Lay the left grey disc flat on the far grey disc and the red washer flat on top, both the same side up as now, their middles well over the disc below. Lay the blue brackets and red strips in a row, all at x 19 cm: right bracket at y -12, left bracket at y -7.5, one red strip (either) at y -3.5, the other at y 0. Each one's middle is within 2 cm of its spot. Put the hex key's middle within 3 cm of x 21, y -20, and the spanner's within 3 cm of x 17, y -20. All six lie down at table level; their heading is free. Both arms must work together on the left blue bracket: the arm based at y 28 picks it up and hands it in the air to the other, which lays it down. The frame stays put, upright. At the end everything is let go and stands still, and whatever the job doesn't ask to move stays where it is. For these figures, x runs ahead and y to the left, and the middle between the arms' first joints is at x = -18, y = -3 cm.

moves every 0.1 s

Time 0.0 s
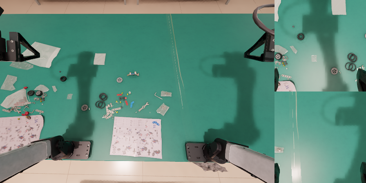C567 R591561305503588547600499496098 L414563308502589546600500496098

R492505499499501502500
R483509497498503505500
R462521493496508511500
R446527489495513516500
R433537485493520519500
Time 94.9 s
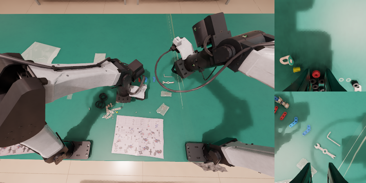C567 R541601321473588539583500556022 L484638300498600498497498400021

L501502501
L501502501
L501502501500500500488
L501501502500500500488
hold
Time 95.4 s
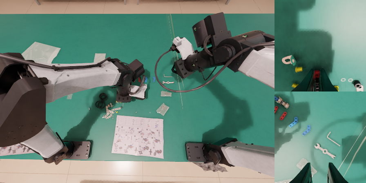C567 R541601321473588539583500556022 L484638301498600499497499400009

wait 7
L503495501501500498500
L504489503502500496500
L504477509505496493500
L505464515508493491500
L501463526507480490495
L496464537506468491495
L489472548504454492495
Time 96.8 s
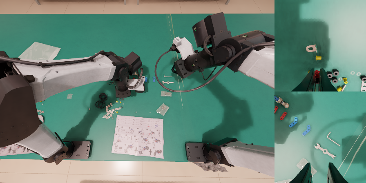C567 R541601321473588539583500556022 L483632307502600504515504401008

L486480551502446493495
L484488551499441495495
L483493549497440496508
L486496541498448497500
L490498533499457497500
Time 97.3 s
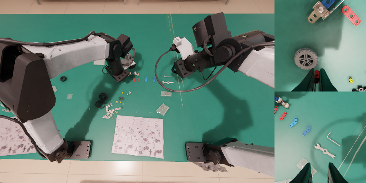C567 R541601321473588539583500556022 L476631325501600503574501433008

L494501519499472498500
L497503511499483499500
L500499507500490499500
L501494507501494498500
L501490507502496498500
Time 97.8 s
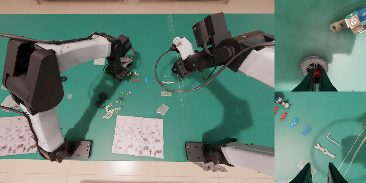C567 R541601321473588539583500556022 L474635327499600500584501446008

L501489507502497497500
L501490507502497497500
L501490507502497497500
L501491506502498498500
L500493504
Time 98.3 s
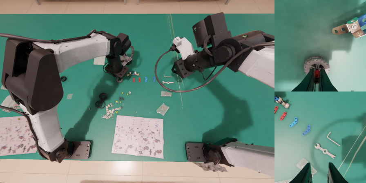C567 R541601321473588539583500556022 L475634328500600501586500448008

L500495502
L500496501
L500496501
L501496501
L501496501
L501496501
L501496501
L500496500
L501496500
L500497500
hold
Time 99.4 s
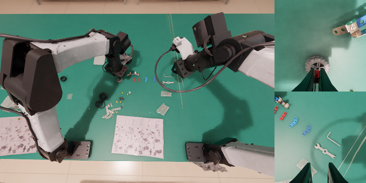C567 R541601321473588539583500556022 L475633328501600502586500449008

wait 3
L500495501501500499500
L501489502503500498500
L503488500503502498500
L505491496502505499500
L507498486501517500500
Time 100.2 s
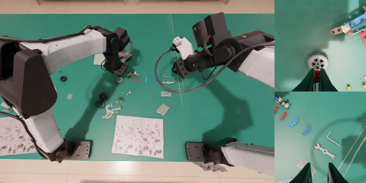C567 R541601321473588539583500556022 L475628329503600506585500448008

L509503478501527502500
L513505466501541503500
L516506460502551503500
L516507457502557504500
L515507457502560504500
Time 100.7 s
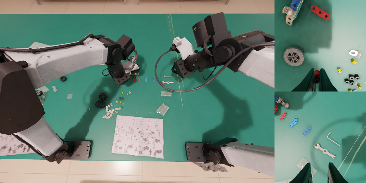C567 R541601321473588539583500556022 L480627318505600507549504413008

L515510458502560505500
L514512458502560505500
L509521462499551506500
L504529467496542508500
L498530477495528508500
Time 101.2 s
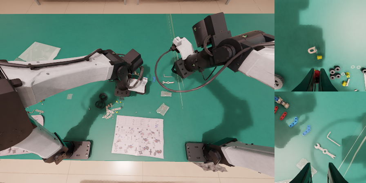C567 R541601321473588539583500556022 L486629305505600506488506401008

L496530483494517507500
L495527488494510506500
L494525489495506506500
L495522489495505505500
L495521489495504505500
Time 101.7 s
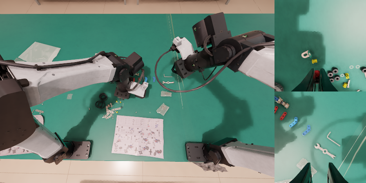C567 R541601321473588539583500556022 L486631304504600504479505402008

L496520490495503505500
L496520490496503505500
L496517491496503504500
L497510495498502502500
L499503499
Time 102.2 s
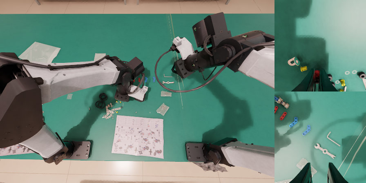C567 R541601321473588539583500556022 L485636302500600500476500403008

hold
hold
hold
L500503499
L499505499499500501500
L498506498
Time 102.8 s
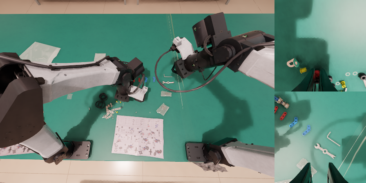C567 R541601321473588539583500556022 L485637302500600500476500403008

L499506498498500502500
L499504499
hold
hold
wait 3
L500501500499500501514
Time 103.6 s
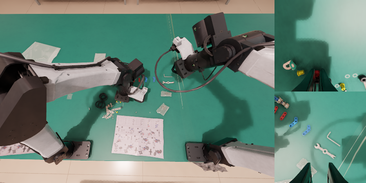C567 R541601321473588539583500556022 L484638301499600499476498403011

L500501500499500501508
hold
L501501502
L501501502
L501501502
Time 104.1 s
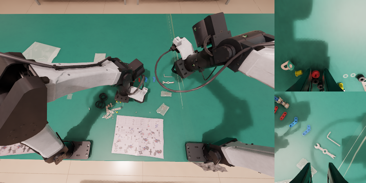C567 R541601321473588539583500556022 L484638301498600498476498403016

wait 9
L501499502501499499500
L501498502
L502498502
L503499501
L503499502
L503499502
L503499502
L503499502
L503499502
L503499501
L503499501
L503499501
L503499501
L503499502
L504496502
L504493503502500498500
L504494503
L504495503
L504495503
L504494503
L504495503
L504495503
L504495503
L504495503
L504495502
L502495501
L501495501
L501495501
L501495501
L501495501
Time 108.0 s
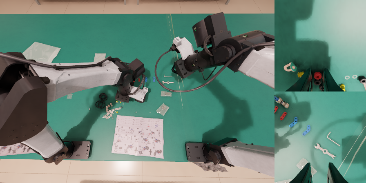C567 R541601321473588539583500556022 L485638301499600499476499403016

L501496501
L501497501
L500498501
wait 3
L498501501499499501500
L496501501
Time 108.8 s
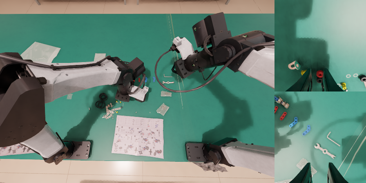C567 R541601321473588539583500556022 L486637302500600500476500403016

L496503501
L495506499498499502500
L495506498
L496506498
L496506498
L496506498
L495506498
L495506498
L496506498
L496506498
L496506499
L497506499
L497505499
L497504499
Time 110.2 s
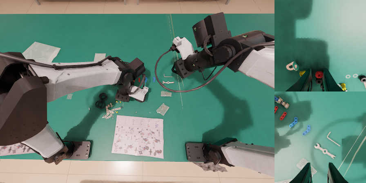C567 R541601321473588539583500556022 L485637302499600499476499403016

L498502500
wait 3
L500501499
L500502499
L500501499500500500493
L500501499500500500493
hold
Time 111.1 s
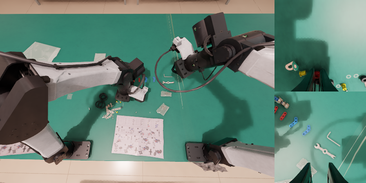C567 R541601321473588539583500556022 L485638302499600499476498403009

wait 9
L500498500
L501496500501500499500
L502493502502500498500
L503489503503500497500
L503487503503500497500
L504484503504500497500
L505485504504500496500
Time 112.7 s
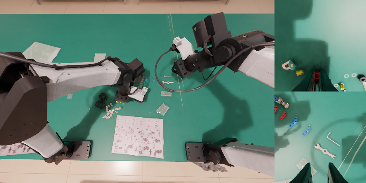C567 R541601321473588539583500556022 L484638301499600498476498403009

L505485505504500496500
L504486506504500497500
L505486505504500497500
L505486506504500497500
L505486506504500496500
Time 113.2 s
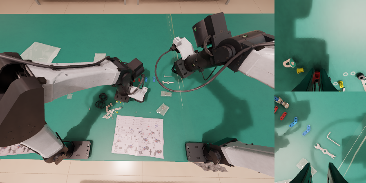C567 R541601321473588539583500556022 L484637301499600499477499403009

L504488506503500497500
L503492504
L503496503
L503497503
L503497503
L503497503
L503498503
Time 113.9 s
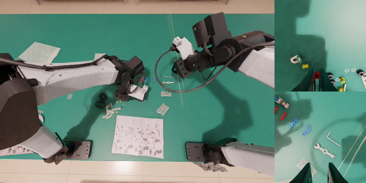C567 R541601321473588539583500556022 L485634302502600501477502403009

L502499502
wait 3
L501494501502500499500
L502488502503500497500
L502482505504498496500
L501480507504495495500
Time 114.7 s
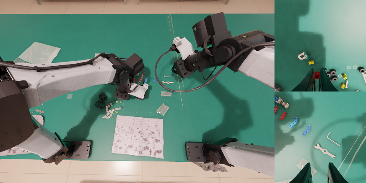C567 R541601321473588539583500556022 L486631303505600505477506403009

L497486514502483496495
L492493521499472497495
L486498530497459498495
L484503534495451498495
L482509535493445499495
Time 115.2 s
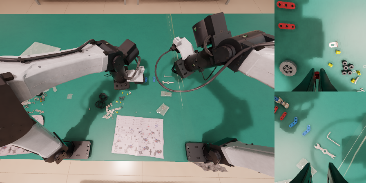C567 R541601321473588539583500556022 L483625314507599509517508402008

L481514534492443499509
L482513533493442499500
L482512533493443498500
L485516526493451500500
L486521520493459501500
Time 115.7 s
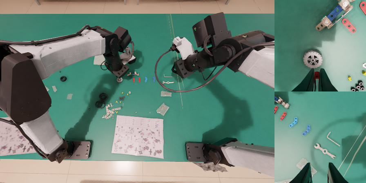C567 R541601321473588539583500556022 L477626328505600508575502433008

L491525508493473502500
L493526501493483503500
L495520498494491503500
L496516498495495502500
L496513499496497501500
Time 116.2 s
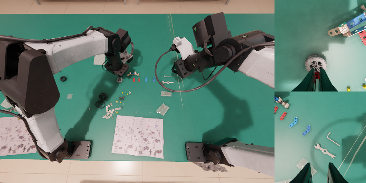C567 R541601321473588539583500556022 L476630329502600505585500447008

L496512499497497501500
L496512499497497502500
L496513498496498502500
L497511498497498501500
L497507499
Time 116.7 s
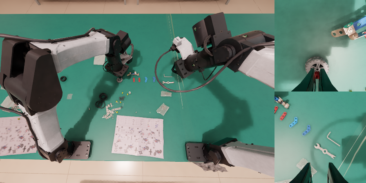C567 R541601321473588539583500556022 L475632329501600502586500449008

L499503499
L500502498
L500502498
L500502498
L500502498
L500502498
L500502498
L500502498
L499502498
L499501498
L499501498
L499501498
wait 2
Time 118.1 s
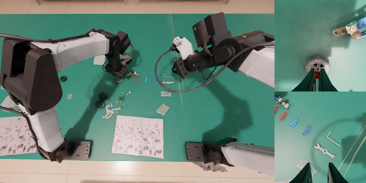C567 R541601321473588539583500556022 L475633329501600502586500449008

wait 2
L500502500499500501500
L500504499
L500506500
L500506500499500501500
L499506499
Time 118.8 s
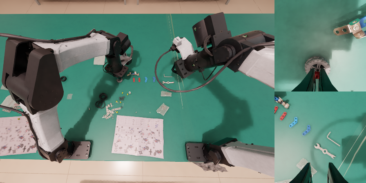C567 R541601321473588539583500556022 L474634328500600500586500449008

L500506500
L500503501
L500502500
hold
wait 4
L500501501500500500515
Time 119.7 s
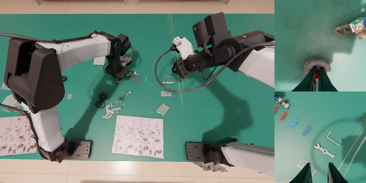C567 R541601321473588539583500556022 L474635328499600499586500449012

L500500501500500500515
L500499501500501500508
L500499501
L501498501
L501498501
L501498501
L501498502
L501498502
L501498502
L501498503
L501497503
L501497502
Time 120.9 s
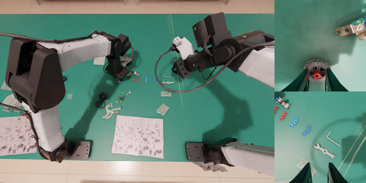C567 R541601321473588539583500556022 L474636328499600499586500449023

L501498502
hold
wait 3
L501493501502499499500
L502485503504499498500
L501469503506499497500
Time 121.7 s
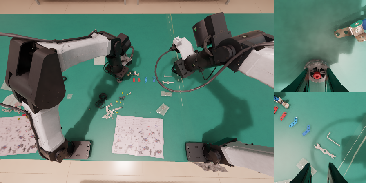C567 R541601321473588539583500556022 L474635328500600499586500449023

L501453504507500496500
L492440500511500491536
L483434497515501486536
L461436481519503482516
L447444470522505480500
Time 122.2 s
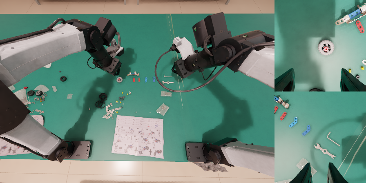C567 R541601321473588539583500556022 L466614327514597518586497449059

L442451463524507483500
L447456462526509485500
L464470469520510490500
L477482475514510494500
L493496485507509497500
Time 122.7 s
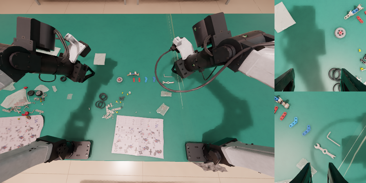C567 R541601321473588539583500556022 L447598317530584545583500444059

L499503489502506498500
L503504493501504498500
L501504494
L501504493
L500504493
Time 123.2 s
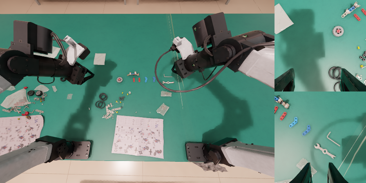C567 R541601321473588539583500556022 L447599316533583545581500441059

L500502495
L500500498
hold
hold
hold
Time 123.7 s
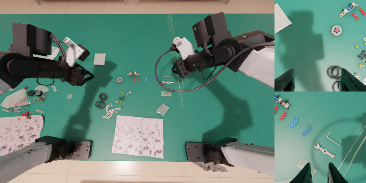C567 R541601321473588539583500556022 L447599315534583545580500441059

hold
hold
hold
hold
hold
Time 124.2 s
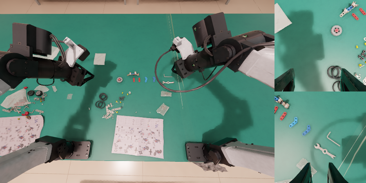C567 R541601321473588539583500556022 L447599315534583545580500441059

hold
hold
hold
hold
hold
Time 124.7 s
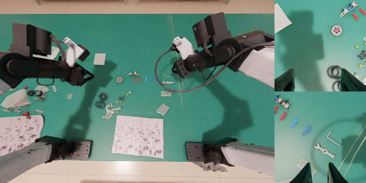C567 R541601321473588539583500556022 L447599315534583545580500441059

done
